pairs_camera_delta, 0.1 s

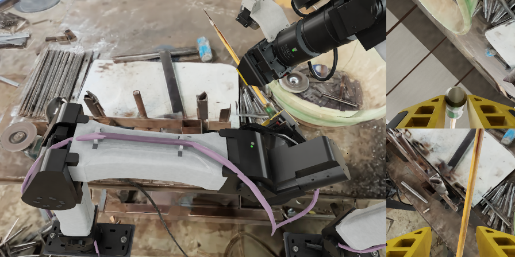R 112 -115 501, -42 10 90, 71 -59 39, 41. L 161 -14 538, 26 -55 79, -65 50 57, 19. Camera 712, -3 -58 -82

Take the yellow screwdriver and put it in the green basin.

R: position x=+0 y=-3 z=-4 rotation rx=+1.7 ry=+0.1 rz=+0.8 grip=-1 | L: position x=-2 y=-8 z=-9 rotation rx=+0.5 ry=+1.2 rz=-1.5 grip=-7
